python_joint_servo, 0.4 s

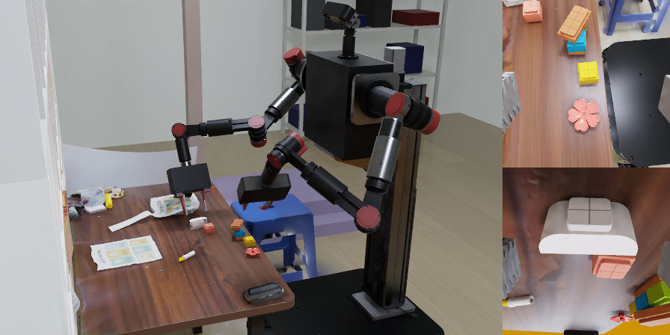R joints 149 -113 -31 -49 -31 97 62, 488 -151 60, -5 49 -87, -99 -14 -2, 70. L joints -117 -70 129 -114 -65 86 38, 369 140 183, -7 -68 -73, -100 10 0, 69. Camera 946 1676 904, -32 -88 -34, -94 34 0
right.servo_j([2.592, -1.972, -0.547, -0.851, -0.535, 1.684, 1.083])
right.gripper.move(0.070)
left.servo_j([-2.043, -1.224, 2.257, -1.986, -1.136, 1.502, 0.665])
left.gripper.move(0.069)

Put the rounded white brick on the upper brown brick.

right.servo_j([2.596, -1.978, -0.541, -0.845, -0.543, 1.683, 1.100])
